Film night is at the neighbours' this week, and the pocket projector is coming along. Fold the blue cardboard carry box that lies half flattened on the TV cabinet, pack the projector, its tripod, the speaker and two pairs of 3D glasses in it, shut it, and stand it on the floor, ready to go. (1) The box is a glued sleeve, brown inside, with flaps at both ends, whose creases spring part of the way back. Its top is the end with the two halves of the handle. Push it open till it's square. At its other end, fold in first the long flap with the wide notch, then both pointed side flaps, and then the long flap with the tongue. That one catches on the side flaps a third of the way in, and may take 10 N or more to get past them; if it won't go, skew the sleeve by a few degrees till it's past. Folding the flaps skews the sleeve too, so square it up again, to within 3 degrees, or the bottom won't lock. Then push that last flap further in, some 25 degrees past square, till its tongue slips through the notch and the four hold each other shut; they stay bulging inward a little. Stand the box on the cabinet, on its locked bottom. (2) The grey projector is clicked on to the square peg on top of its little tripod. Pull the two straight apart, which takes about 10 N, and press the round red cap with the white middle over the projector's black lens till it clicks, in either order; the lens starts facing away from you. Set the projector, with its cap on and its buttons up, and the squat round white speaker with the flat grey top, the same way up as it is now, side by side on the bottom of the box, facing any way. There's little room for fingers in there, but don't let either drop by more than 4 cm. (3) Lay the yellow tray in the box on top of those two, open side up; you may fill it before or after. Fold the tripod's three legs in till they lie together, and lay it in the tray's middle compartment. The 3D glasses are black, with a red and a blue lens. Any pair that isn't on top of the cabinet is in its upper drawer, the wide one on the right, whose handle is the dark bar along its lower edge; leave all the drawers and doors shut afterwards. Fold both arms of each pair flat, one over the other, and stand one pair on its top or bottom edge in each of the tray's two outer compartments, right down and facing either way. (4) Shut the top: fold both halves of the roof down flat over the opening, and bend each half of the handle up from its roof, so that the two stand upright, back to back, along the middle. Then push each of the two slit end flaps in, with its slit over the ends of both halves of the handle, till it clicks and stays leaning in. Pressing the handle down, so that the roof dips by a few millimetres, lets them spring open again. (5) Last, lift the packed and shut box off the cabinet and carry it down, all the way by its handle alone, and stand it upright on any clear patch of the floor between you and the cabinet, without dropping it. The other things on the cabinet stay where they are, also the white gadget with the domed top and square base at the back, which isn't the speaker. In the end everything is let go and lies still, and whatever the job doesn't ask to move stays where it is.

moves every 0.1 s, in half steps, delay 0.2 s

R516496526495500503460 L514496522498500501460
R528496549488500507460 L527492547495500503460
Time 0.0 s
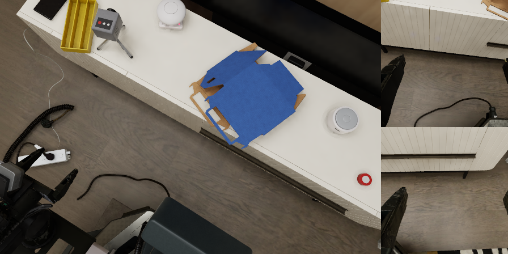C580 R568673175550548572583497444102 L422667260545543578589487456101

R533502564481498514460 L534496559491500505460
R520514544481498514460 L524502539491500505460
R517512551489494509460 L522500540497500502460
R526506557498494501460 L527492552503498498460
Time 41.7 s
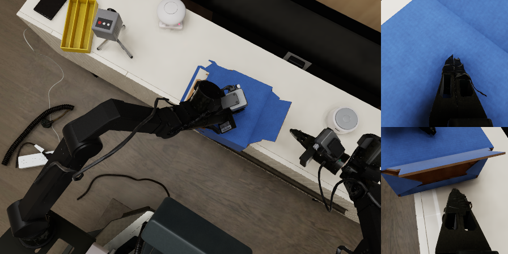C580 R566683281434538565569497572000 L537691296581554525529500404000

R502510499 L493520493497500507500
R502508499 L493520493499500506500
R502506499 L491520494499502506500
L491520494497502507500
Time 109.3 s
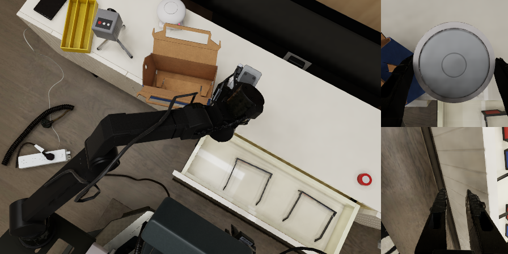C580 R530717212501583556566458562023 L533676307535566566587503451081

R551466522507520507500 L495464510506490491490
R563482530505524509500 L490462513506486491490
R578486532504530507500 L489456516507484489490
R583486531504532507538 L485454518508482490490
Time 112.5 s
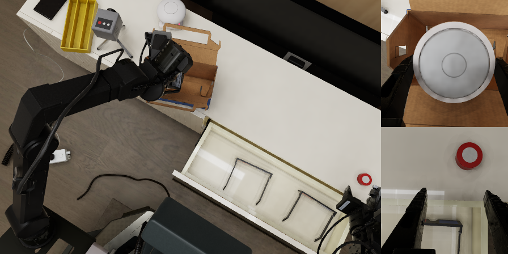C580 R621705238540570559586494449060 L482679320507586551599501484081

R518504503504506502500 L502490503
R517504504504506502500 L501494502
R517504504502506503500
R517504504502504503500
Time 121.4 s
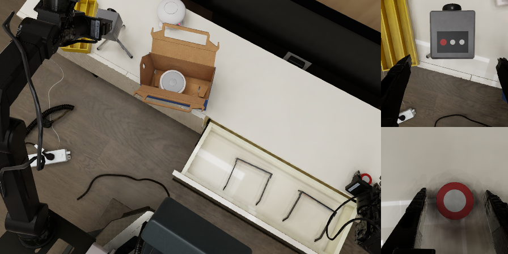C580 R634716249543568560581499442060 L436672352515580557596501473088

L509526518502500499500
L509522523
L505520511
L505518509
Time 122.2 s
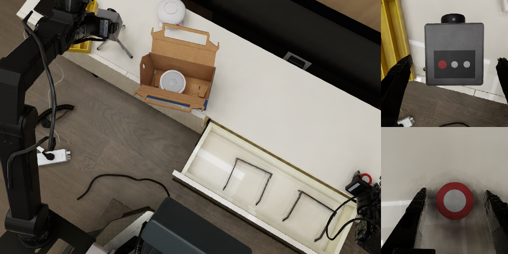C580 R634716249543568560581499442060 L438681358516580557596501473088

L505512509
L504510507
L503506505
L503502501
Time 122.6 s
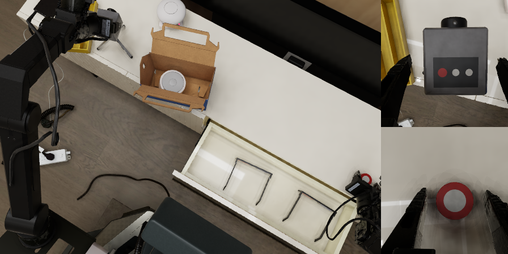C580 R634716249543568560581499442060 L438684359516581557596500473088

hold
hold
R500500500500500500463 L502500499500498500462
R500500500500500500463 L503500498500498500462
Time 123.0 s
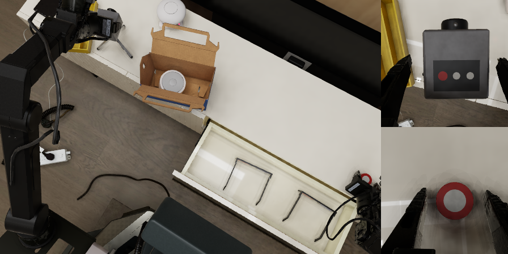C580 R634716249543568560581499442060 L438684360516581557596500473088

R503500498500500500475 L503500498500500500475
R502500496500500500487 L502500499500500500487
R501500497498500501487 L500500500500500500487
R502500499498500501487 L500500500500500500487
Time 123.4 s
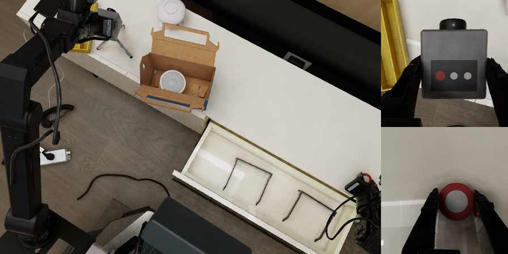C580 R634716249543567560582499442037 L439684360515580557596501474064

hold
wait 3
R497480495 L496474490
R494460490 L493448481
R482442490501498502490 L490432457497498499490
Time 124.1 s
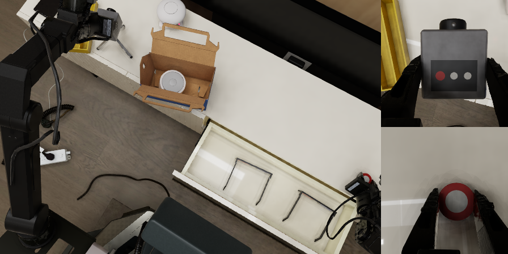C580 R634716249543568560582499442037 L438684360515581557596501474064

R476424503506498501490 L489420444499498498490
R469418519508494502490 L491434433497498499490
R462418530509492504490 L494454429496498500490
R457424533510492505490 L496468425493498500490
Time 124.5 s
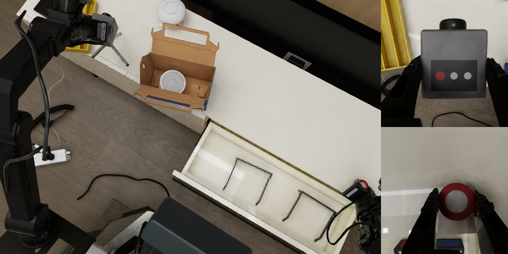C580 R629713244538574556582501442037 L438676350515583553597499474064

R471440529511494503490 L498478447
R471440529511494503490 L502474450497502499490
R463442527508494505490 L504470441497502499490
R453438531507492507490 L504466427494502499490
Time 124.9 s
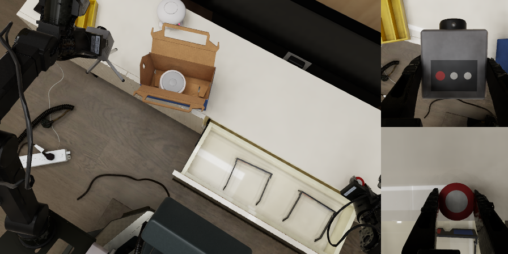C580 R622707247531575558584507446037 L437671338515586549597498475064

R471440532511494503490 L505470450
R472440531511494503490 L506472452500502496490
R464442529509494506490 L508474441498502497490
R454436533510492508490 L511468425497504495490
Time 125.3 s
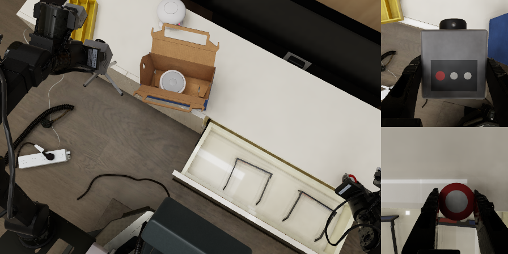C580 R614702248524578558585513448037 L437668327516588545597496474064

R471442529511494503490 L510470452
R470442528511494503490 L511472453501504494490
R463442527509494506490 L517476443501504494490
R453438531510492508490 L520470426500506493490
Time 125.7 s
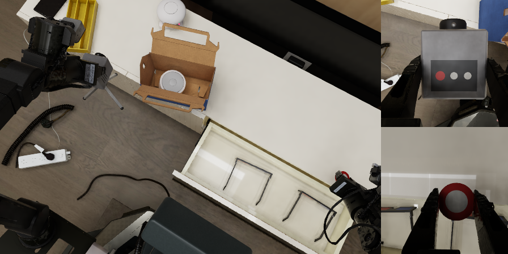C580 R606698251516579559585519451037 L439664316519589543596493473064

R471444529511494503490 L516472450501506494490
R470444528509496504490 L520474452505508492490
R462444526509496506490 L526476447505510490490
R452438529510492508490 L534472432504512488490
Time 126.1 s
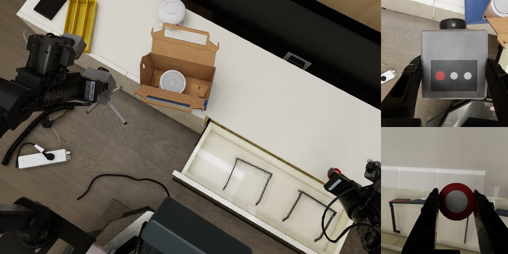C580 R598694253508581559585524454037 L442660305523588541595489470064

R469444526512494504490 L525474457505508490490
R470444528512494504490 L532478457506512487490
R462444526509494506490 L541480452508514486490
R452440529508494509490 L549476439510520482490
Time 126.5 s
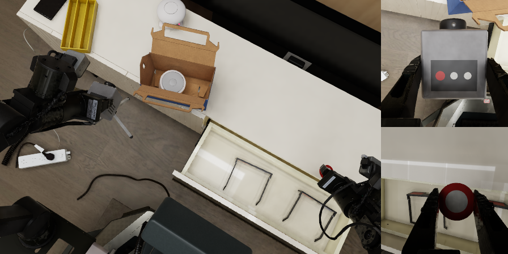C580 R591689255501581559585530457037 L447657294530586541592485464064

R467446527510496505490 L536480459508514486490
R465446526511494507490 L541484460509516485490
R455442526511494510490 L550488460514518484490
R451438528511492510490 L560488452511524479490
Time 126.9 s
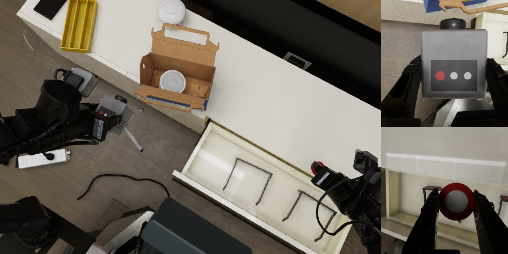C580 R583685257493581558584536459037 L455655285540581542587480455064

R446434531511492510490 L562492455512524478490
R442432531510492513490 L564494458515524479490
R450438529511494510490 L553496465513520483490
R448440527510494513490 L554504469512520485490
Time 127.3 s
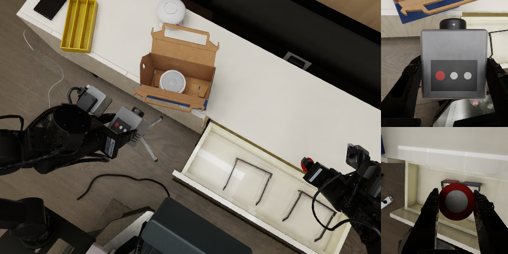C580 R575680259485581557582542462037 L464654278553574542579476444064

R443440526508492514490 L560508472516522483490
R451444528509492511490 L552506477514516484490
R448446527510492513490 L550512479512518485490
R441444527508492516490 L559512478516522483490
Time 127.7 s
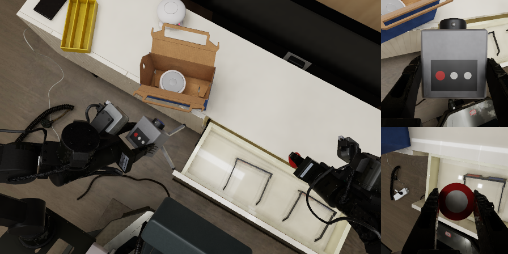C580 R563672262473578556579551467037 L476655272568562540566474429064

R449450524507494512490 L550510486515516486490
R448448527509494511490 L550518486514516489490
R440444525508494514490 L558518483517520485490
R449448524508494514490 L550514490514516484490
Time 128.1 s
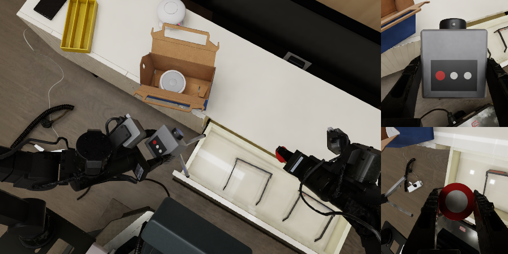C580 R553666265463575555575559470037 L486658267578552535553476418064

R446448524508492514490 L547522492514516489490
R442446524508492516490 L554520493518520484490
R448450523508494514490 L549516496515516486490
R449460520509496511490 L551526495516516488490
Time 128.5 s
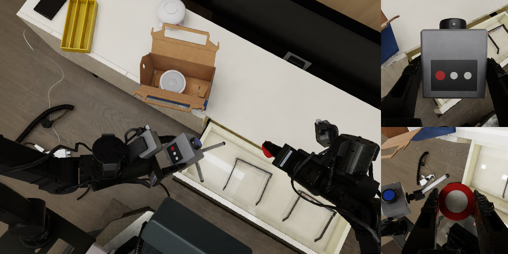C580 R542660267454572553571565473037 L496661264587541528538481410064

R446468515507496512490 L552522494518518487490
R451470512508496509490 L547518497515514486490
R460482508509498506490 L525510503507506493490
R468490505509500504490 L511492510503500493490
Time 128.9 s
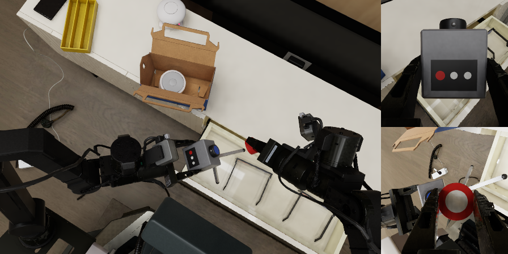C580 R532656269446568550566571476037 L506667261593532519524488404064

R474494500508500502490 L505482511503498493490
R485482502508502502490 L505482511503498493490
R490476504510502501490 L504482510504498495490
R493476504510502501490 L504482510504498495490
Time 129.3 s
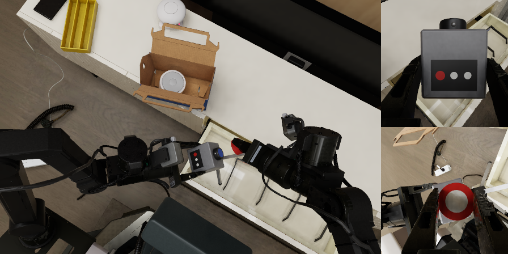C580 R525660268444567548566572476037 L508669260593531518522489403064

R492480502510502501490 L502486508
R493482504510504501490 L501492506
R493480504510504501490 L501496502
R493478504508502502490
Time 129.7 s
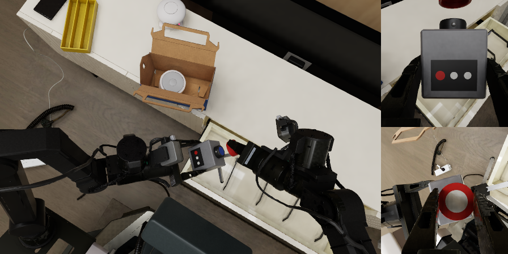C580 R523661268444567549566572477037 L508667261594529519523490403064

R494476506508502502490
R501474509510504501490
R502474508510504501490
R505472509508504502490
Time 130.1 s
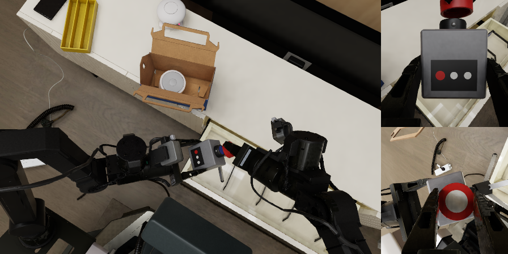C580 R521662267444567549566572477037 L508667261594529519523490403064

R506470510508504502490
R506470510510502501490
R505472511510502501490
R504476507508502502490
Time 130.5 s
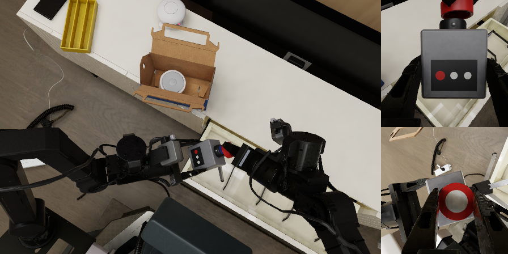C580 R521662267444567549566572476037 L508667262594529519523490403064

R503484505
R501492502
hold
hold
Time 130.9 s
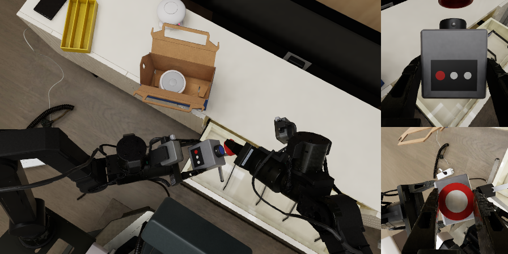C580 R522659268445565552565573479037 L508667262594529519523490403064

hold
R496506500
R493512500
R492514498
R491514496
R489510497
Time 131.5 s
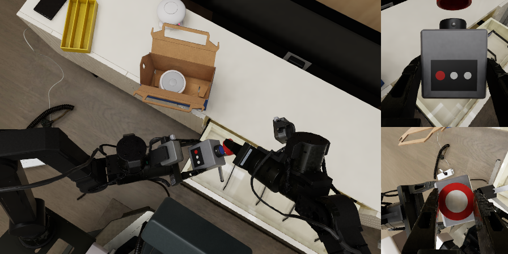C580 R521660268444564553565573479037 L508667262594529519523490403064

R488510496
R492506498
R496502498
hold
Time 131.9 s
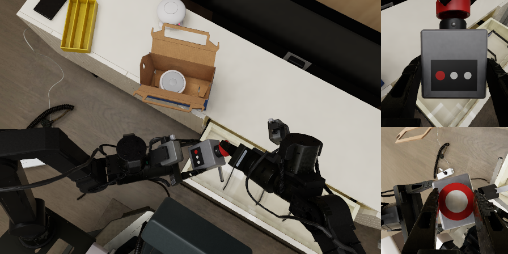C580 R519662268444564552565573479037 L508667262594529519523490403064

hold
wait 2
R502502499
R502506499
R494510499
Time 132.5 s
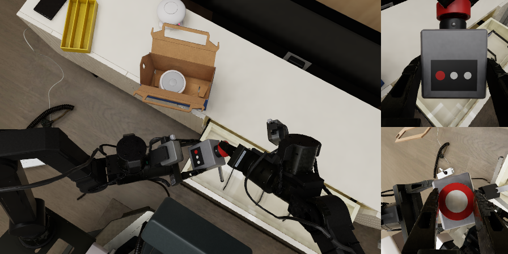C580 R519662268444564552565573479037 L508667262594529519523490403064

R489512497
R485514495
R484512493
R487510494
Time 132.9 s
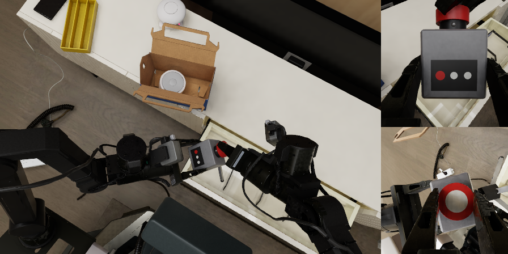C580 R518663267444564553565573479037 L508667262594529519523490403064

R484512493
R481514493
R478516490497496502490
R479514489495496503490
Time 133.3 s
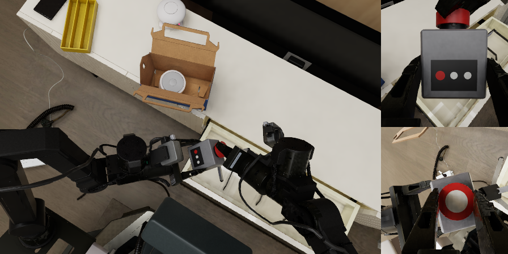C580 R517664268446564555565573479037 L508667262593530520524490403064

R479514489495494503490 L502496499
R480512491495494503490 L502496499
R480512491495494503490 L502496499
R480512491495494503490 L502496499
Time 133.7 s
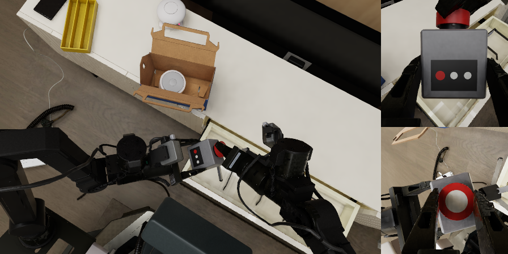C580 R517664268447564555565573478037 L508668262593530520524490403064

R480512491497494502490
R480512491497494502490
R483510492497494502490 L503496501
R488510496
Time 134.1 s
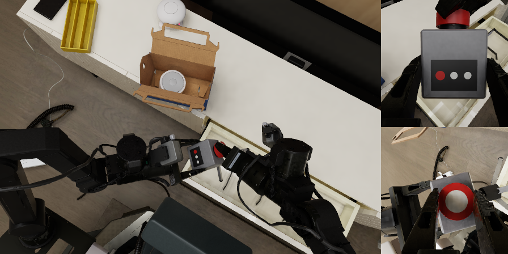C580 R516665267446564555565573478037 L508667262594530519523490403064

R488510496
R488510496
R488510496
R488510496
R488510496
R488510496
R488510496
R488510496
R488510496
R494504499498498501490
R501500502498500501490
R500500500498500501515
R499502498498500501515
R499504498498500501511 L497504499
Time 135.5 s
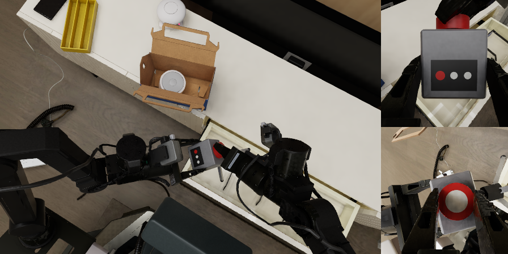C580 R516664267446564554565573479038 L508667262594529519523490403064

R504508500
R504508500
R504508500
R504508500
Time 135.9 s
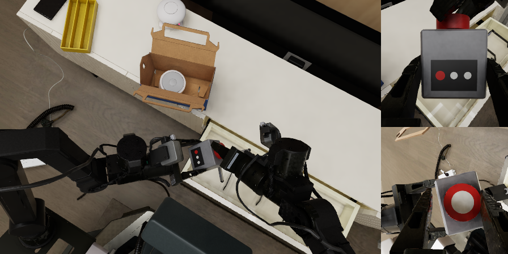C580 R515664267444563554564574479050 L508667261594529519523490403064

R526488496
R544468492501500497500
R551462492515496491500
R555458497531492486500 L498506501
R546468498537490484500 L498506501
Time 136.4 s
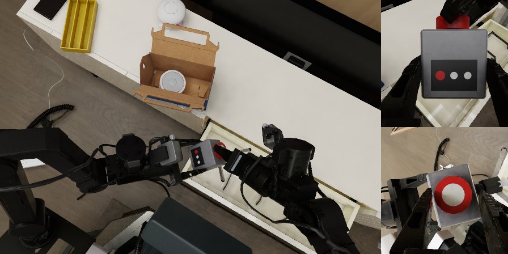C580 R518664265443565551565573480050 L508666262594528519523490403064

R537480496539490483500 L498506501
R529486494539490483491 L498506501
R525488491539490483491
R526486493539488483494
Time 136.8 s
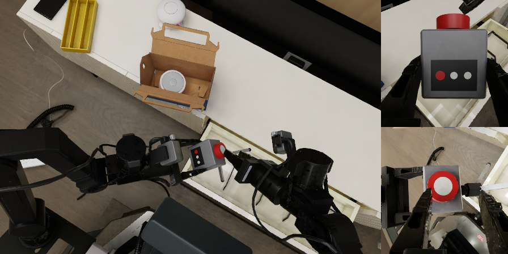C580 R523662264444559558574567502049 L508666262594528519523490403064

R526486493539488483500
R526486496539490483500
R525488494539490483500
R524490493538488481500
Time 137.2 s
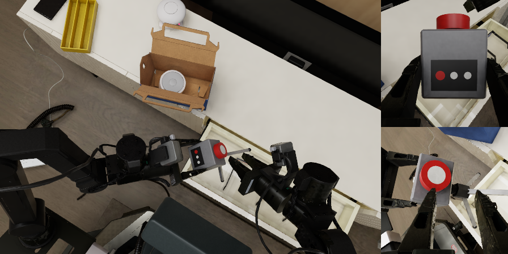C580 R526663262444551565579556525042 L508666262594528519523490403064

R524492493538488481500
R520494495539488483500
R518498496539490483500
R516504495538490481500
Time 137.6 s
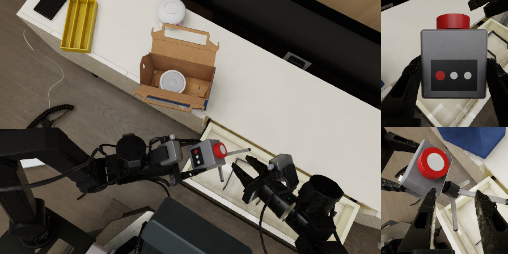C580 R527664260441543568581540543042 L508666262594528519523490403064

R514508496538488481500
R510512496538488481500
R508518498536488482500
R505524497533488482500
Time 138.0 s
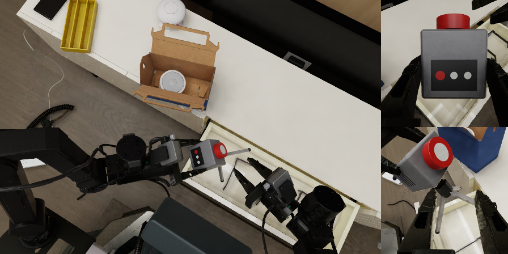C580 R528666258438531572578515561042 L508667262594529519523490403064

R503526498535490481500
R502528499536488482500
R501530497534488484500
R502530499530490484500
